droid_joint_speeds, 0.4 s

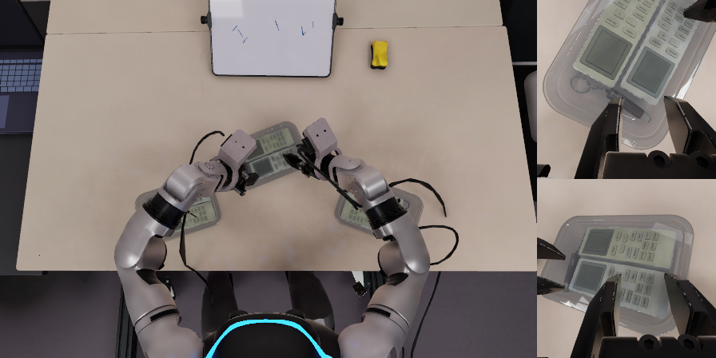R joints -60 -41 39 21 68 49 14, 381 -57 48, 48 61 -63, 58 -76 -30, 35. L joints -71 42 -48 15 -74 67 -4, 340 40 47, 27 -45 -85, -66 -73 17, 36. Camera 153 -13 846, 21 1 -98, -2 -100 -2

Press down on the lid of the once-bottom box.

[-0.10, -0.10, -0.10, -0.11, 0.11, 0.23, -0.07, 1.00, -0.11, 0.07, 0.11, -0.06, -0.14, 0.19, 0.08, 1.00]
